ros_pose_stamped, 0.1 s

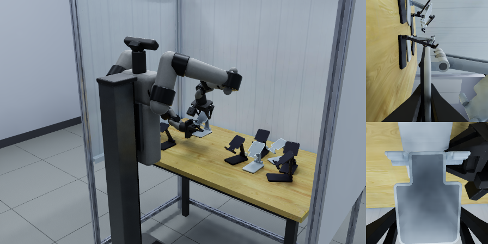R 427 -22 183, 36 4 -93, -1 100 4, 64. L 421 -8 89, 10 -100 0, -1 0 100, 8. Camera -1053 -1133 821, 71 61 -34, 65 -76 0
right_pose: {position: {x: 0.4270, y: -0.0221, z: 0.1834}, orientation: {x: 0.000, y: 0.983, z: 0.019, w: 0.183}}
right_gripper: {position: 0.0640}
left_pose: {position: {x: 0.4210, y: -0.0084, z: 0.0888}, orientation: {x: 0.706, y: 0.032, z: 0.036, w: 0.706}}
left_gripper: {position: 0.0081}

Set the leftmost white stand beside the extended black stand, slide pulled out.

right_pose: {position: {x: 0.4239, y: -0.0228, z: 0.1863}, orientation: {x: 0.001, y: 0.985, z: 0.019, w: 0.173}}
right_gripper: {position: 0.0522}
left_pose: {position: {x: 0.4212, y: -0.0083, z: 0.0895}, orientation: {x: 0.704, y: 0.032, z: 0.036, w: 0.709}}
left_gripper: {position: 0.0000}
